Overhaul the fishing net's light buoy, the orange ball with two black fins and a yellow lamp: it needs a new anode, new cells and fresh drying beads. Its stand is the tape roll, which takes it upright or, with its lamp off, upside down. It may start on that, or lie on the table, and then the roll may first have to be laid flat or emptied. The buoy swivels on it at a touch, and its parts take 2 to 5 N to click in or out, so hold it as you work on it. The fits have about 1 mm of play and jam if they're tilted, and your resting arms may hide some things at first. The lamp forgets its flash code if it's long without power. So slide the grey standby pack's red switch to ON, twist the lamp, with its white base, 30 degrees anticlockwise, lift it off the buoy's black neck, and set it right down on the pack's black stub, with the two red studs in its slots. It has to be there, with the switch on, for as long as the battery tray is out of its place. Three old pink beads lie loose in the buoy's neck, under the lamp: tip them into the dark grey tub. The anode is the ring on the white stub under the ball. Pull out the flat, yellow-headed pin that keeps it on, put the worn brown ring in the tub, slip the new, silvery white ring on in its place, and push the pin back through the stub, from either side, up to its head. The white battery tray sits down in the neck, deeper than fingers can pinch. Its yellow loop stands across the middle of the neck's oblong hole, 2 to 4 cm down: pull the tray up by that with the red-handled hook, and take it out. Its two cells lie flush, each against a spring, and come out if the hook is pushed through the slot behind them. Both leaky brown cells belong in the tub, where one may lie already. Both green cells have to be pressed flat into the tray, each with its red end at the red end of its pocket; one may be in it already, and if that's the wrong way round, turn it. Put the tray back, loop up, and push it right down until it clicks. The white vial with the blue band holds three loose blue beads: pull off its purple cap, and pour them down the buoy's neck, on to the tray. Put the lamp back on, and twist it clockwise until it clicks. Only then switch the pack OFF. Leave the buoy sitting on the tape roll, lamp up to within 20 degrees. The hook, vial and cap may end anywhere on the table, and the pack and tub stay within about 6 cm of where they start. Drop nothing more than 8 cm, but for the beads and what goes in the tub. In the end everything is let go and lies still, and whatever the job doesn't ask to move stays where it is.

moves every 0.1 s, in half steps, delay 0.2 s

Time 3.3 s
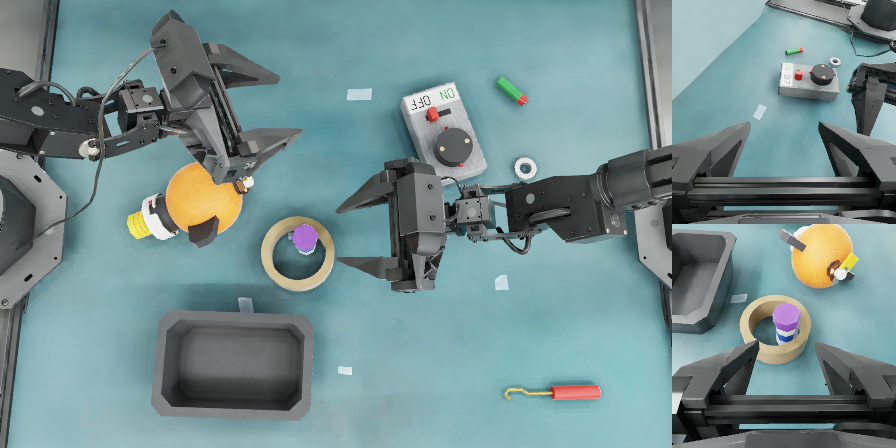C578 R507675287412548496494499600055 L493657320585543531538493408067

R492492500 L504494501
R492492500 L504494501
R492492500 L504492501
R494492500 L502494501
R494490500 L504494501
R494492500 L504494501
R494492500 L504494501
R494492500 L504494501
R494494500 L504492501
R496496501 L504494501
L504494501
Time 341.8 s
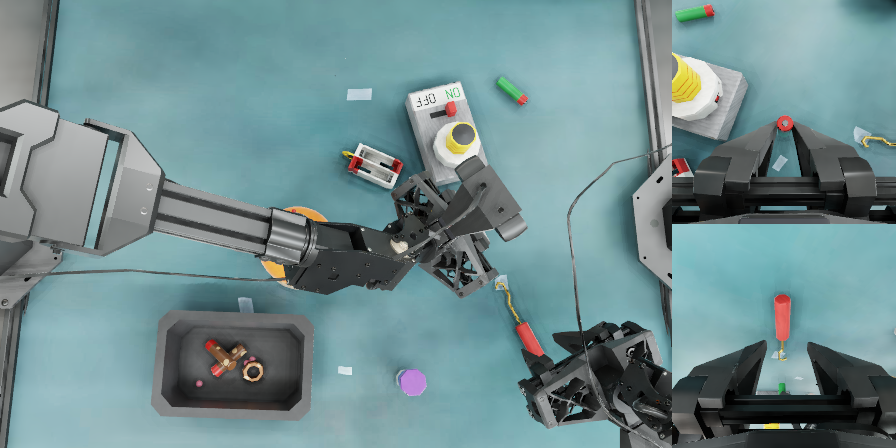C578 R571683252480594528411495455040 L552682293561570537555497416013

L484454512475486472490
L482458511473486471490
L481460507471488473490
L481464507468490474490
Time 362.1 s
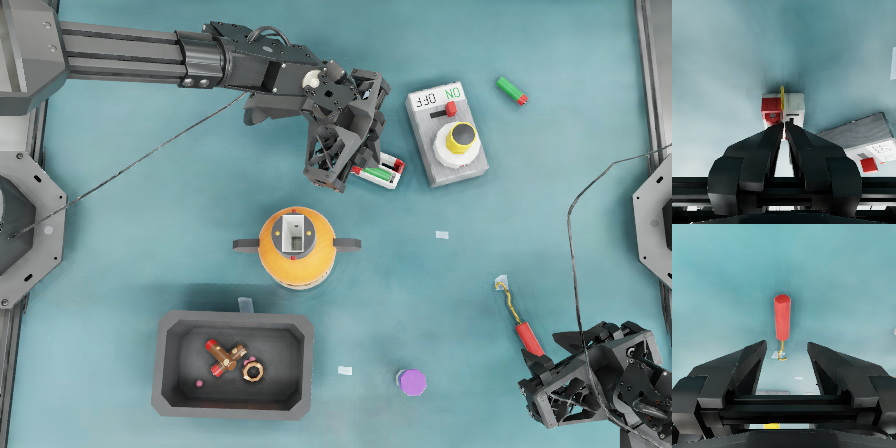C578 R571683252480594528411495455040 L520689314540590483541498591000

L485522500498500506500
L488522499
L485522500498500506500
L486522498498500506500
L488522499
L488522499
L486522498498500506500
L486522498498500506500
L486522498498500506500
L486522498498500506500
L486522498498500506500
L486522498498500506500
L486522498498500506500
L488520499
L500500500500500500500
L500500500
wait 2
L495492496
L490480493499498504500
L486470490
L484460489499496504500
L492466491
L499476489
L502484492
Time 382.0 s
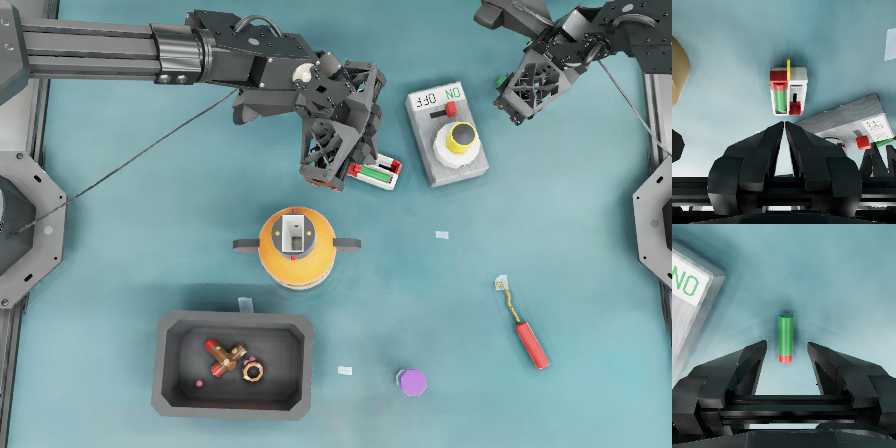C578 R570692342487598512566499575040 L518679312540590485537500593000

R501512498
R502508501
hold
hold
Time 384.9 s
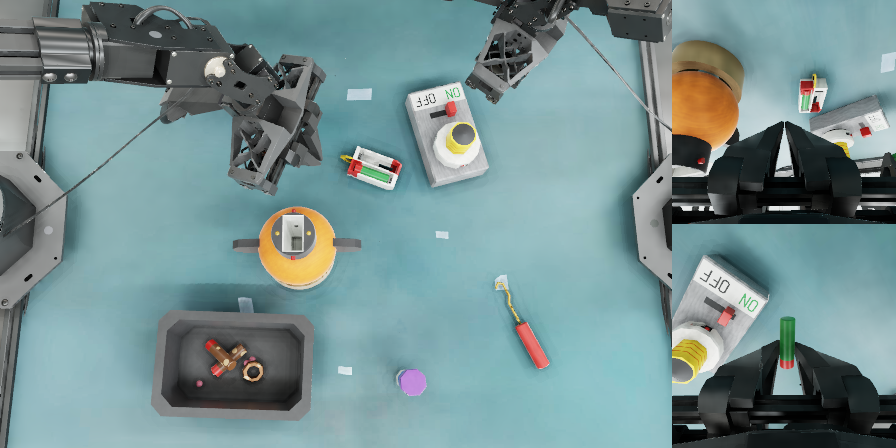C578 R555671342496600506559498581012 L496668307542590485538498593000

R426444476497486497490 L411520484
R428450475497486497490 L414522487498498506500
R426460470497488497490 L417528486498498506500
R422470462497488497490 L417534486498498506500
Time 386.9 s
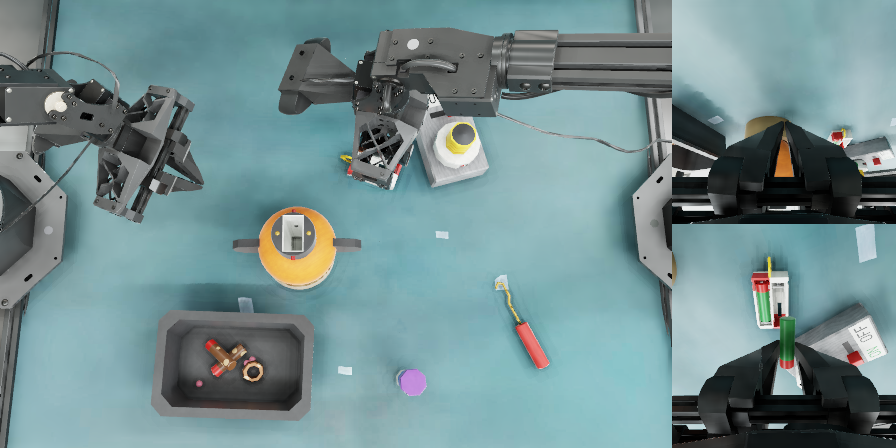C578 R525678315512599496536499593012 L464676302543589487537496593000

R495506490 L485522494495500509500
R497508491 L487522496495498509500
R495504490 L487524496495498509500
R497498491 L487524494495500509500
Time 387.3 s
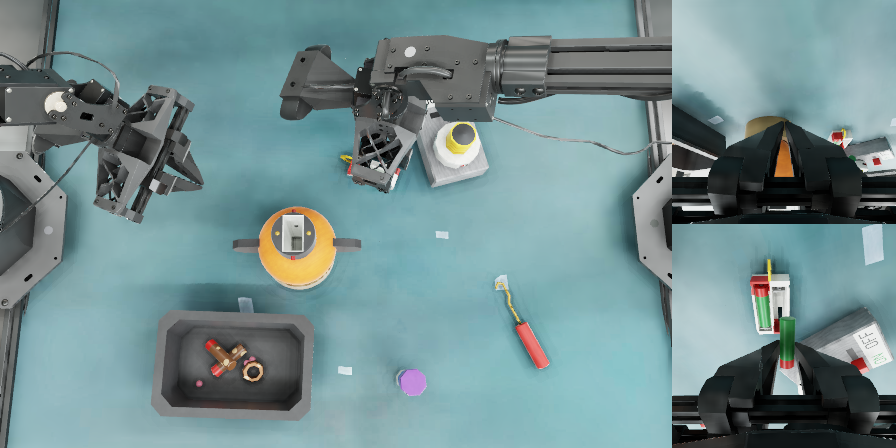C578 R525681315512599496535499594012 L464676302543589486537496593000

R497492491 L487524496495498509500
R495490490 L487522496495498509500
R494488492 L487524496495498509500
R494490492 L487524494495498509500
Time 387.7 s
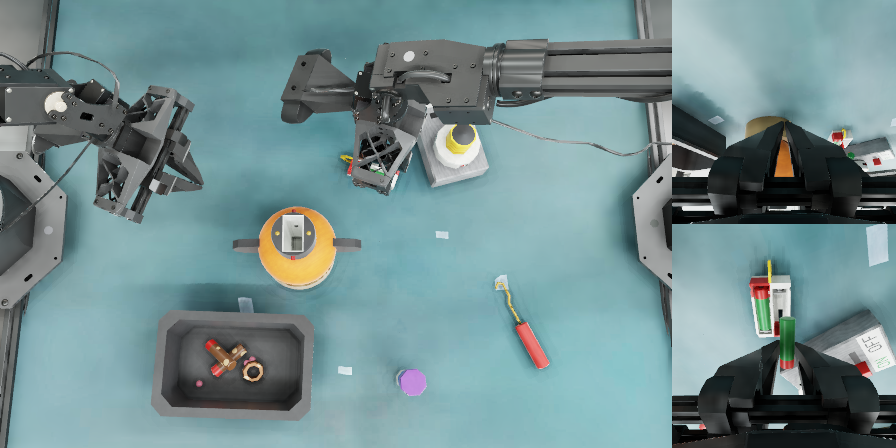C578 R525682315512599496535499594012 L464676302543589486537496593000

R494488492 L487524494495498509500
R494488492 L487524496495500509500
R494490492 L487522496496500507500
R495490496 L487522494495498509500
R496490499 L485524495495498509500
R498490499 L487524496495498509500
R496490499 L485524495495500509500
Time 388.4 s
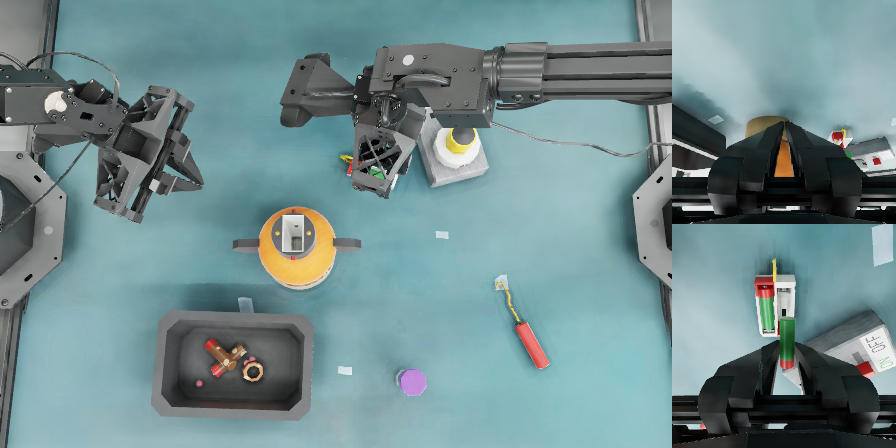C578 R525682314512599496535499594012 L464676302543589486537496593000

R496490499 L485522495495500509500
R496490499 L487524494495498509500
R496490499 L487524494495498509500
R496490499 L487524494495498509500
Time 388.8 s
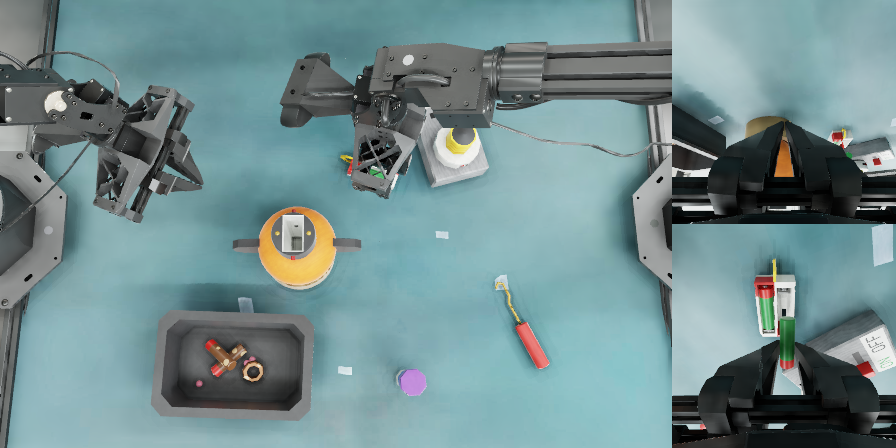C578 R525682314512599496535499594012 L464676302543589486537496593000

R496490499 L487524494495500509500
R496490499 L487524494495500509500
R496490499 L485524494495500509500
R496490499 L487522496495498509500
R496490501 L487524496495498509500
R496490501 L487522496498500508500
R496490501 L487524494495500509500
R496490499 L487522494495500509500
R496490499 L487522494495498509500
R494496498 L487524496495498509500
R494504498 L487524494496498507500
R492508500 L487524494495500509500
R494514498 L487522494495500509500
R494512498 L485524494495500509500
R496512499 L487522496498500508500
R496514499 L487522496497500510500
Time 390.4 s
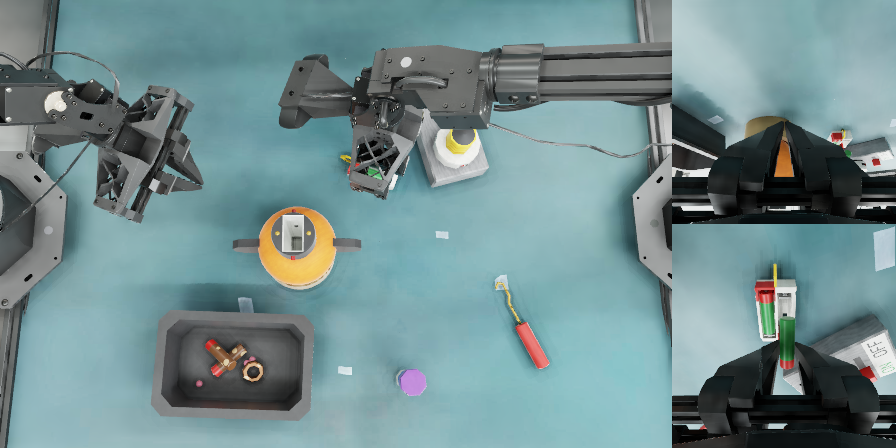C578 R524684314511599496535500594012 L464676302543589486537496593000

R498512499 L487522494495500509500
R498508499 L489522495496500507500
R499504498 L489522495496498507500
L487522494495498509500
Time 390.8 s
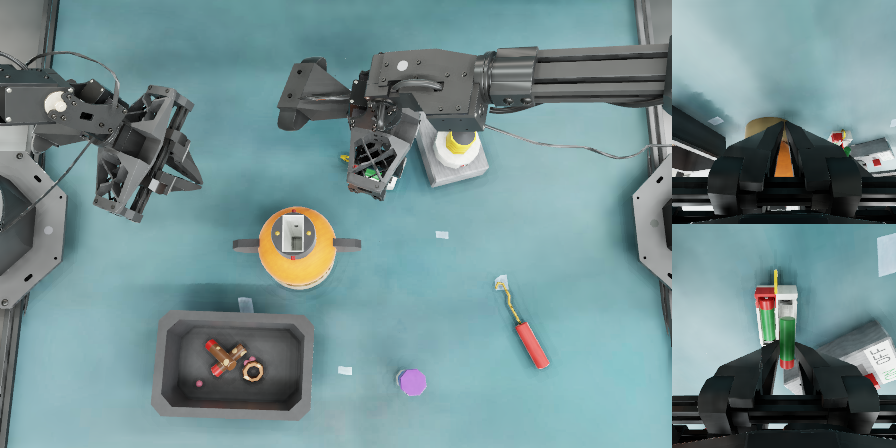C578 R524685314511599496535500594012 L464676302543589486537496593000

L487522494495500509500
L487522494495500509500
L487522494495498509500
L489522495496498507500
L487524494496500507500
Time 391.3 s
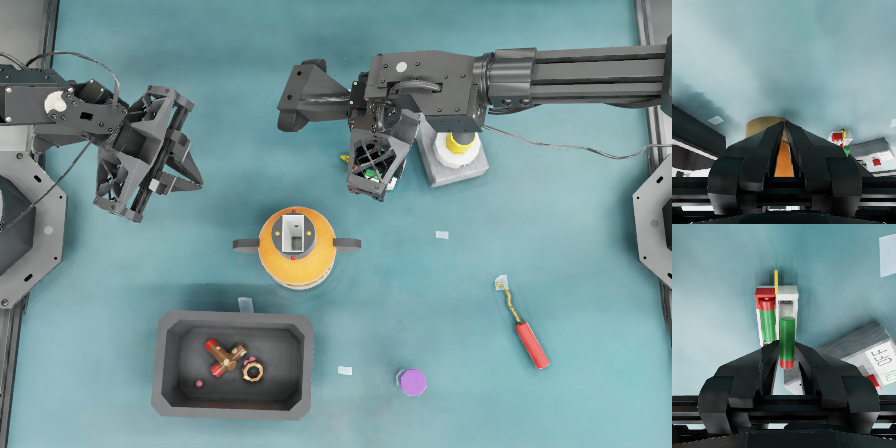C578 R524686314511599496534500594012 L464676302543589486537496593000

L485524494495500509500
L485524494495500509500
L485524494495498509500
L487524494495498509500
L485524494495500509500
L485522494495500509500
L487522494495500509500
L487522496495498509500
L485524495495498509500
L487522494495500509500
L487522496495498509500
L487524496495498509500
L488522497496498507500
L487522496495498509500
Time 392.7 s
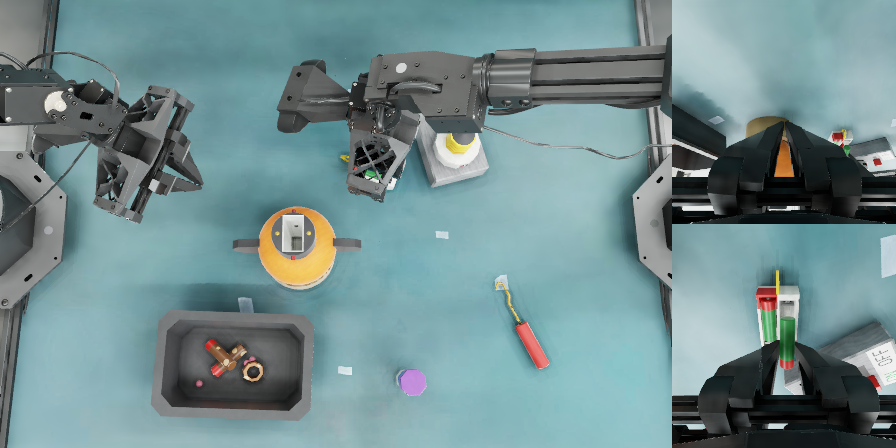C578 R524686314511599496534500594012 L464676302543589486537496593000

L487522496495498509500
L487522496495498509500
L488522497496498507500
R500502500 L487522496496498507500
R502506501 L487522494495500509500
R500508500 L487524496495500509500
R502512501 L487524496497500510500
R504512499 L487524496497498510500
R504514499 L487522494495498509500
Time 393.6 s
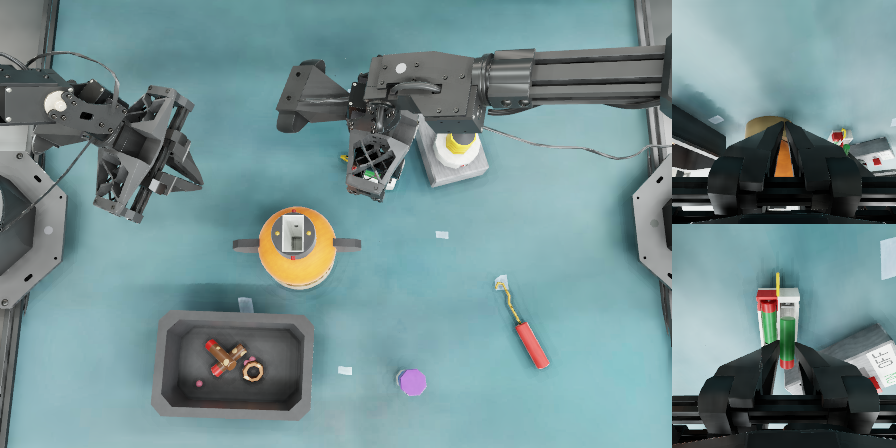C578 R523686314510599497534500594012 L464676302543589486537496593000

R506514500 L487522494495498509500
R506516500 L487522494496500507500
R506514500 L489522495496500507500
R504510501 L487522494495500509500
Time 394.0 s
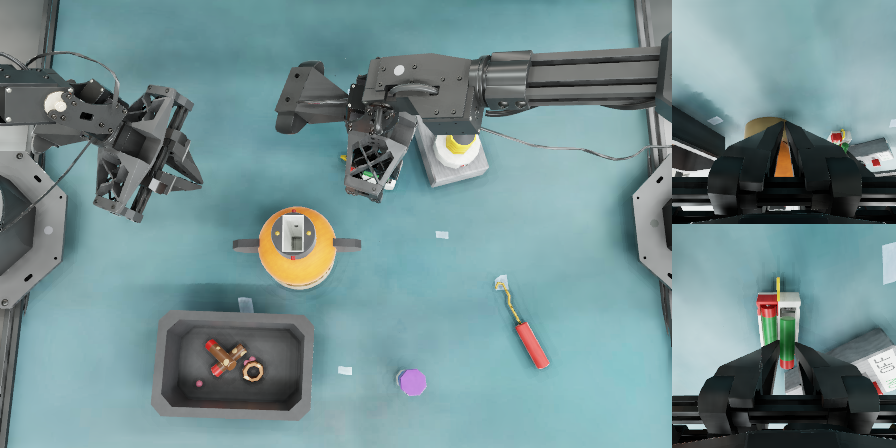C578 R523688314510599497534500594012 L464676302543589487537496593000

R499508502 L487522494495500509500
R497506503 L487522494495498509500
R493502504 L489522495496498507500
R492502506 L489522495496500507500
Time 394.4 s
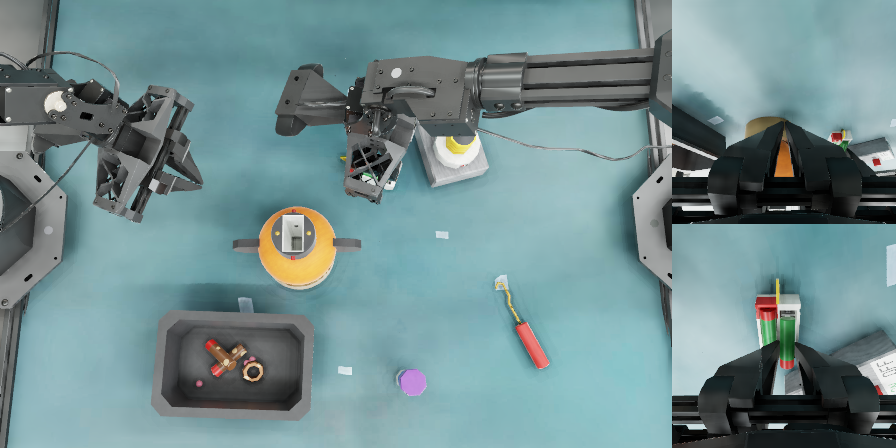C578 R522689314511599497534500594012 L464676302543589486537496593000

R494502507 L487522494495500509500
R492500506 L487524494495500509500
R496500505 L487522496495500509500
R498500506 L487522496495498509500
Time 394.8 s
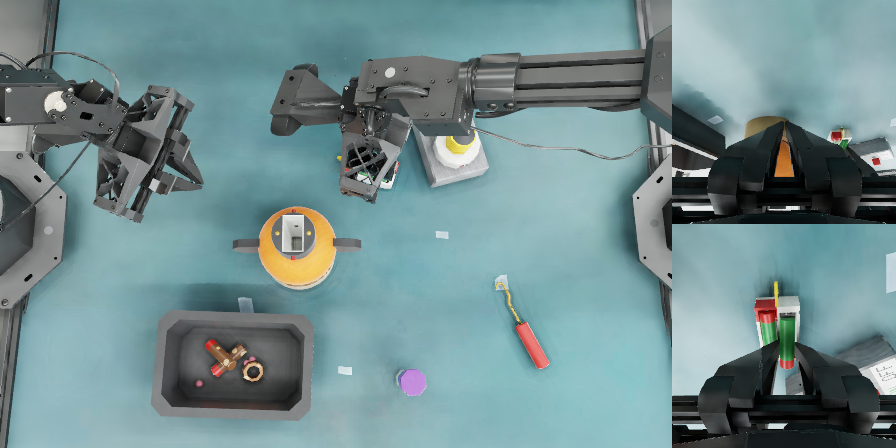C578 R521689314511599496534500594012 L464676302543589486537496593000

R499500504 L487524494495500509500
R499500504 L489522495498500508500
L489522495498500508500
R501500504 L487522494495500509500
R501500504 L487522494495498509500
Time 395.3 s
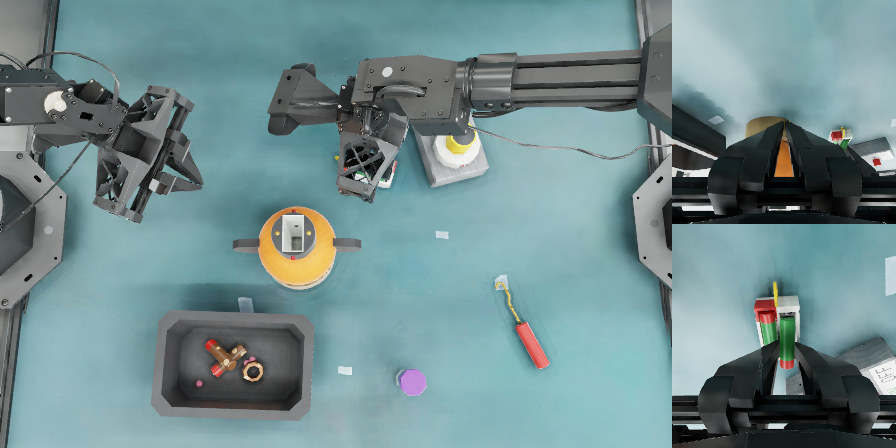C578 R521689314511599496534500594012 L464676302543589487537496593000

L487524494495498509500
L487522494496500507500
L487522494495500509500
L487522494495498509500
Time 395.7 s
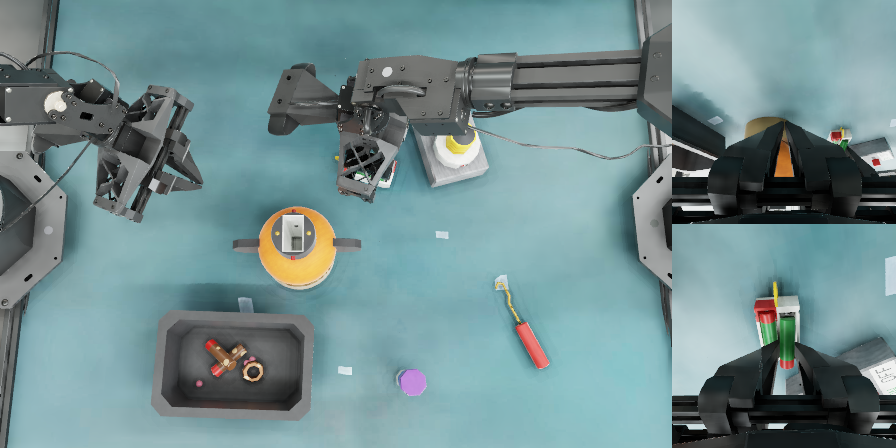C578 R521689314511599496534500594012 L464676302543589487537496593000

L487522494495500509500
L487522494496500507500
L487524494495500509500
L487522494495498509500
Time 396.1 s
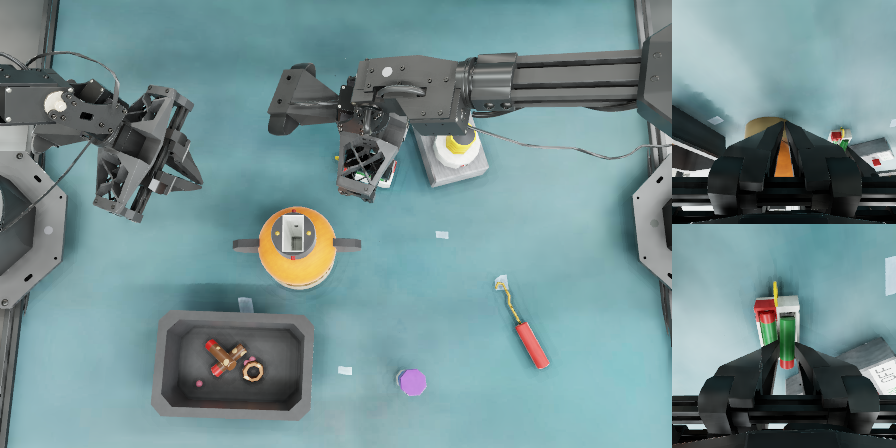C578 R521689314511599496534500594012 L464676302543589486537496593000

L487522494496500507500
L489522495496498507500
L487522496495498509500
L485524494495500509500
L487522494495500509500
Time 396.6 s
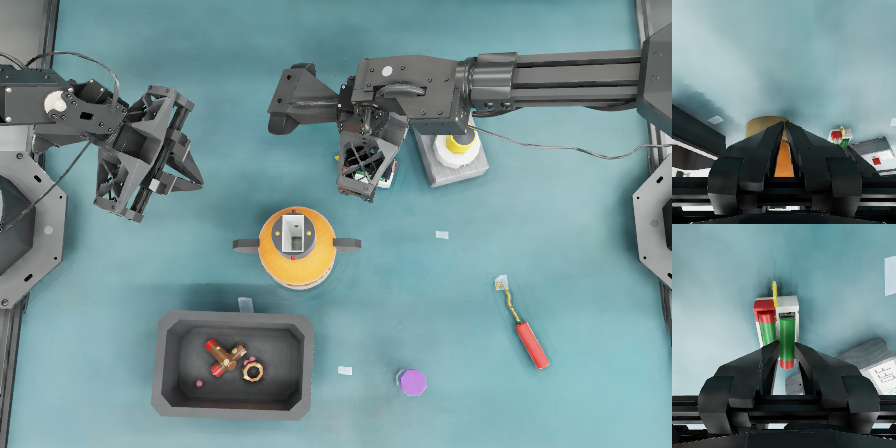C578 R521689314511599496534500594012 L464676302543589486537496593000

L487522494495498509500
L487522494495498509500
L487522496496498507500
L487522494495500509500
L487522494495500509500
R499500502502500501514 L487522496495500509500
R499500502501500502511 L487522496496498507500
R500500500500500500508 L488522497498498508500
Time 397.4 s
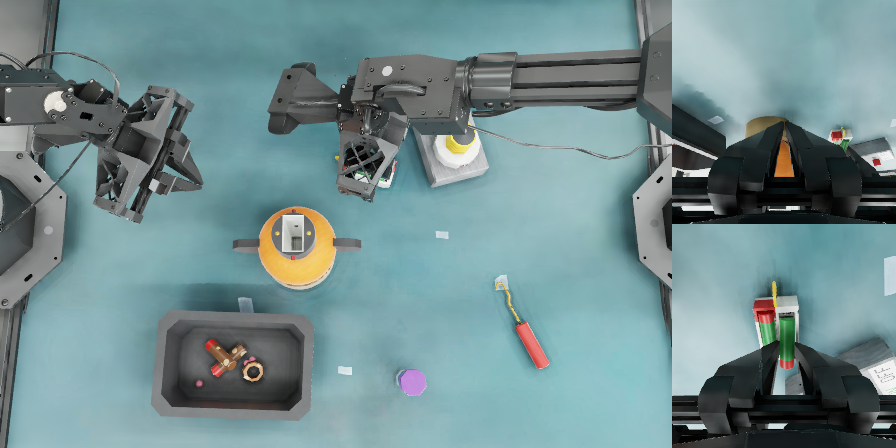C578 R521689315511599497534500594018 L464676302543589486537497593000

L488522497498500508500
L487524494495500509500
L487522494495500509500
L487522494495500509500
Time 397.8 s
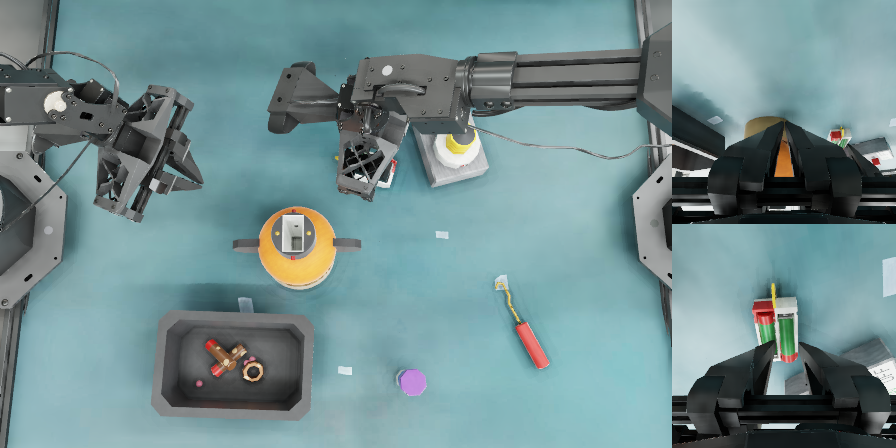C578 R521689315510599497534500594022 L464676302544589487537496593000

L487522494495500509500
L487522494495498509500
L489522495496500507500
L489522495496500507500
L487522494495498509500
L487522496495498509500
L487522494495500509500
L489522495496500507500
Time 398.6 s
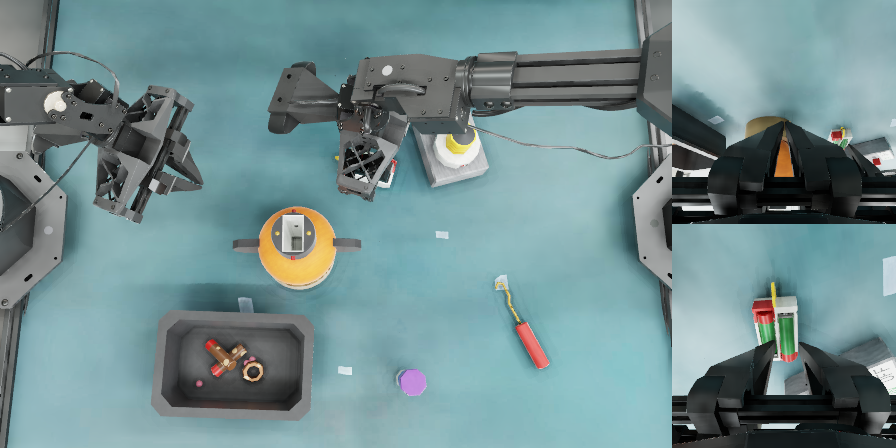C578 R521689315511599497534500594022 L464676302543589486537496593000

L488522497496498507500
L487522496495498509500
L487524494497500510500
L487522494497500510500
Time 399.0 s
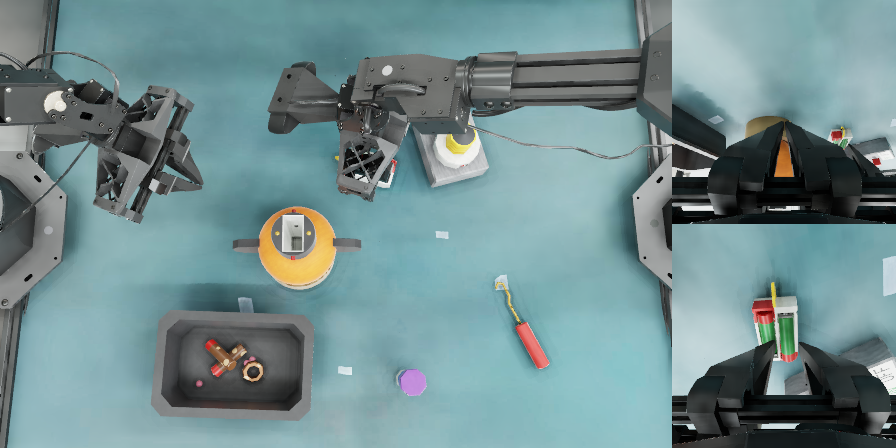C578 R521689315511599497534500594022 L464676302544589486537496593000

L487522494496500507500
L487522494496500507500
L487522494495500509500
L487522494495498509500
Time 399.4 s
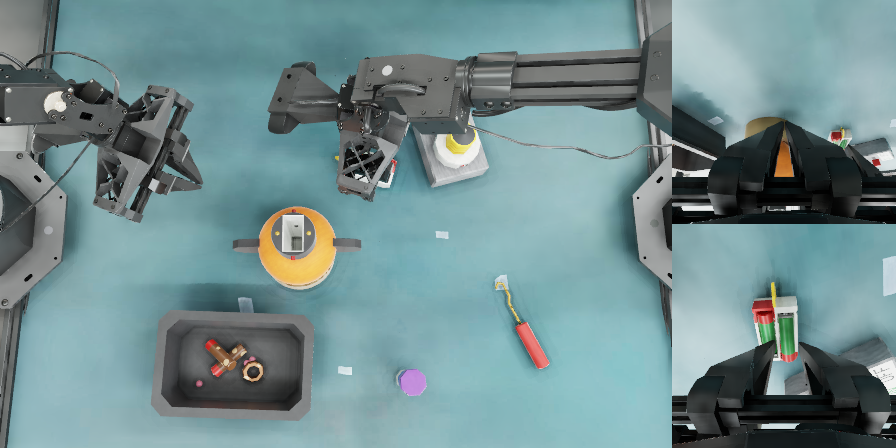C578 R521689315511599497534500594022 L464676302543589486537496593000

L487522494495500509500
L487522494495498509500
L489522495496500507500
L489522495496498507500
L487522494495500509500
L487522494495498509500
L487522494495500509500
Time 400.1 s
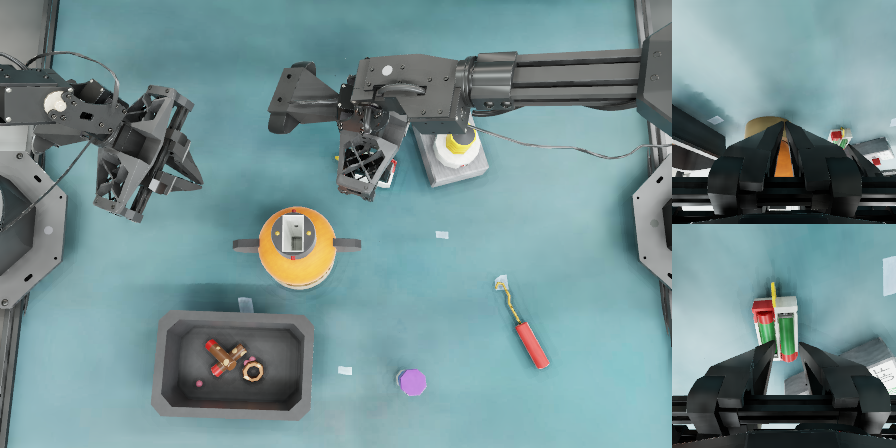C578 R521689315511599497534500594022 L464676302543589486537496593000

L487522494496500507500
R500488500 L489522495496500507500
R502476499 L487522494495500509500
R509468498501492502500 L487524494495498509500
R513462500501486504500 L487522496495498509500
R508468500501488504500 L487522496495498509500
R507482498499494502500 L487522494495500509500
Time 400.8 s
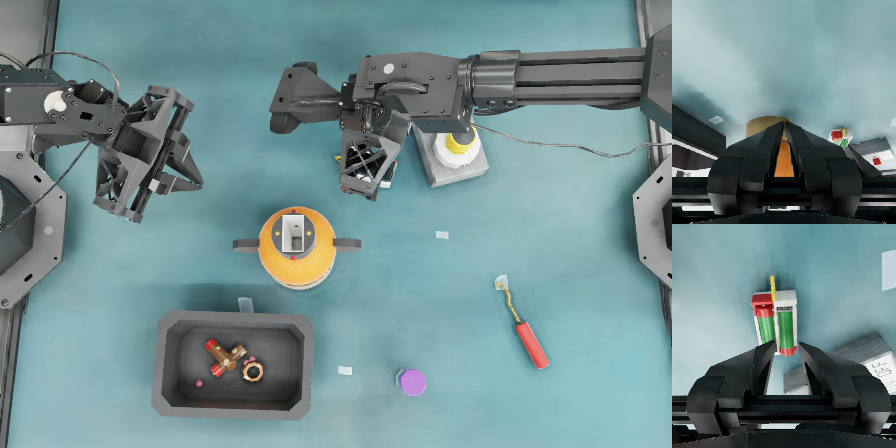C578 R522686315511599497531500595022 L464676302544589486537496593000

R507490498 L487522494495498509500
R504490499 L489522495496498507500
R504490499 L488522497496498507500
R504490499 L487522494495500509500
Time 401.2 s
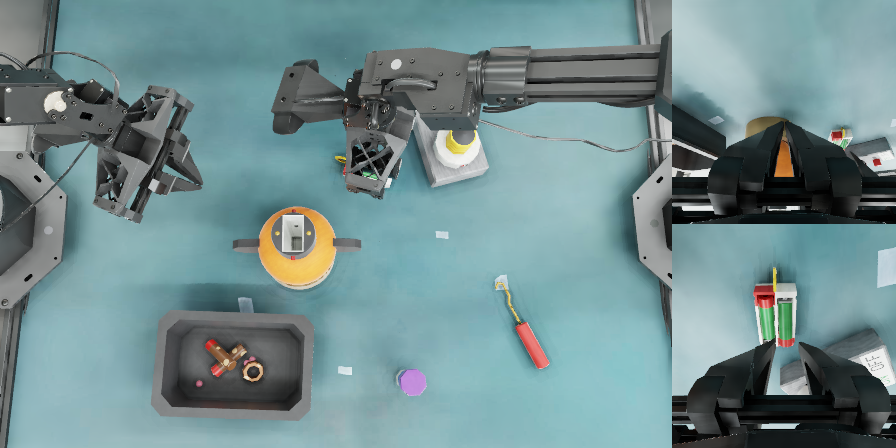C578 R522685315511599497529500596022 L464676302543589486537496593000

R502488499 L487524494495500509500
R502490499 L487522494495500509500
R502490499 L487522496497500510500
R502488499 L487522496498500508500
R502490499 L489522495496498507500
R502490499 L487522494495498509500
R502494499 L487522494495500509500
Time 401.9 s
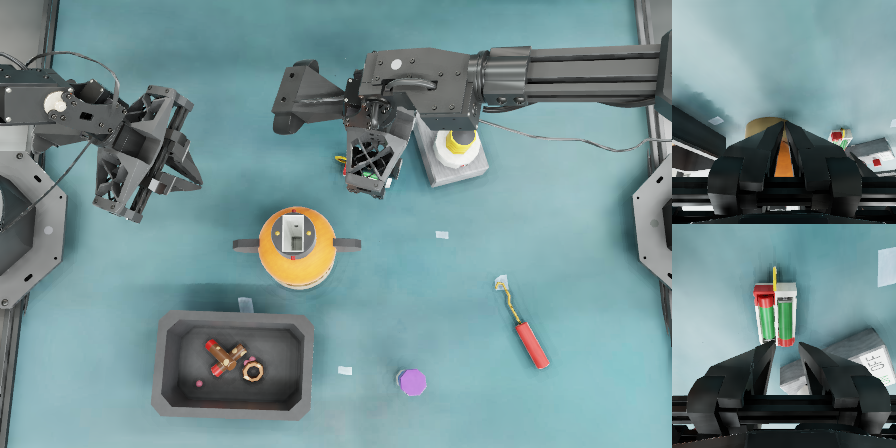C578 R522685315511599497529500596022 L464676302543589487537496593000

R502496501 L487524494495500509500
L489522495496500507500
L487522494496500507500
L487524494495498509500
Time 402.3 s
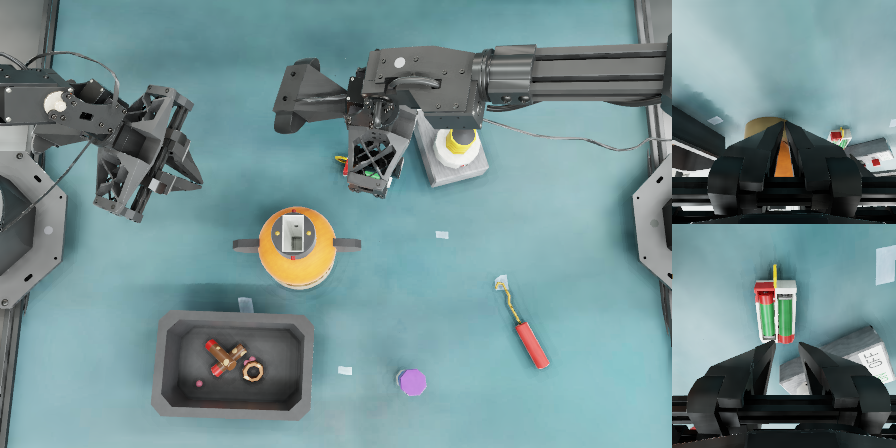C578 R523684315511599497528500596022 L464676302543589487537496593000

L487524494495498509500
L487522494495500509500
L487522494495500509500
L487522496495500509500
L487522494495498509500
L489522495496498507500
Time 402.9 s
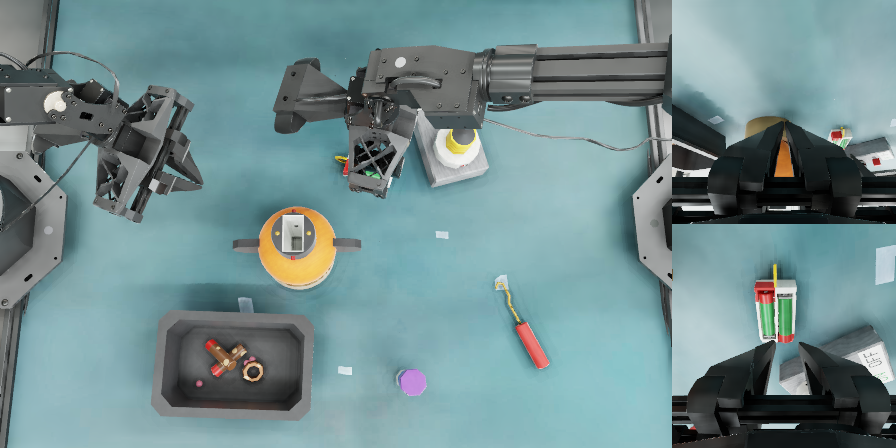C578 R523684315511599497528500596022 L464676302543589486537496593000

L489522495496500507500
L487522496497500510500
L487524494495500509500
L487522494495500509500
L487522494495498509500
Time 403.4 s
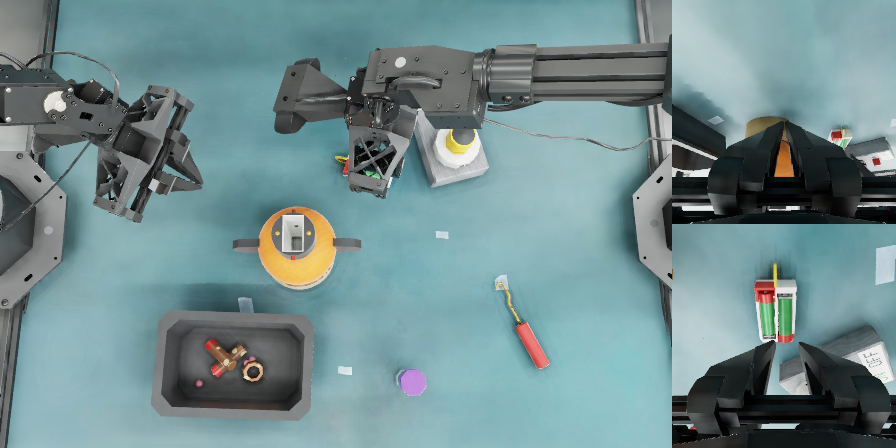C578 R523684315511599497528500596022 L464676302543589487537496593000

R499502498500500500478 L489522495496498507500
R499506498500500500478 L489522495496500507500
R498508499500500500491 L487522494495500509500
R498510499 L487524494495500509500
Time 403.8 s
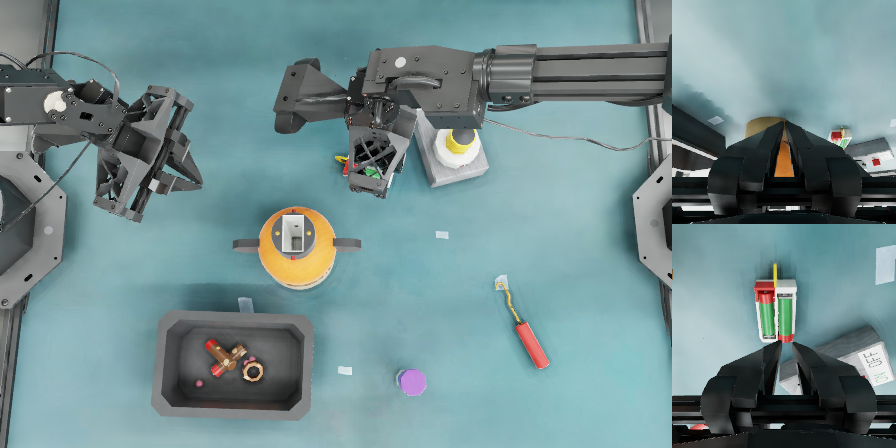C578 R523684315510599497528500596000 L464676302544589486537496593000

R501516498 L487522496495498509500
R501518498 L489522495496498507500
R501522498 L487522494497500510500
R501524498 L485524494495500509500
